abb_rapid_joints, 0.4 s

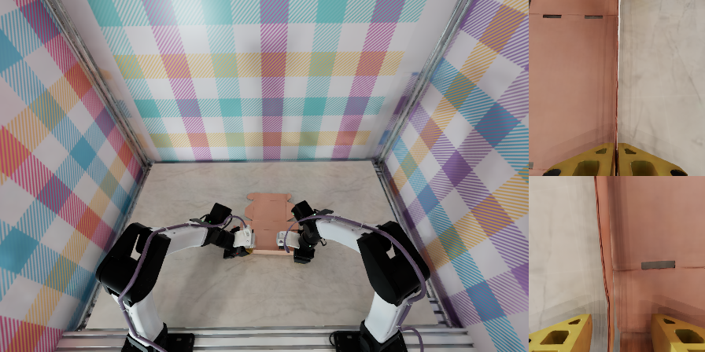R joints 27 105 60 -39 -12 -56, 278 -126 17, -2 23 -97, 99 -10 -4, 35. L joints -25 107 54 -15 41 60, 285 50 36, -3 -70 -71, -100 6 -1, 1. Camera -56 -8 860, 64 0 -77, -1 -100 -1
T_ROB_R: MoveAbsJ [27.1,105.3,60.5,-39.3,-12.0,-56.3], vmax, fine, tool0;
T_ROB_R: g_MoveTo 35.4;
T_ROB_L: MoveAbsJ [-25.4,106.7,54.0,-15.3,40.5,59.8], vmax, fine, tool0;
T_ROB_L: g_MoveTo 1.1;

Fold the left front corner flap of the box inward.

T_ROB_R: MoveAbsJ [24.0,104.3,61.2,-37.4,-17.6,-60.3], vmax, fine, tool0;
T_ROB_R: g_MoveTo 35.9;
T_ROB_L: MoveAbsJ [-25.4,106.4,53.4,-14.7,39.7,60.8], vmax, fine, tool0;
T_ROB_L: g_MoveTo 0.0;
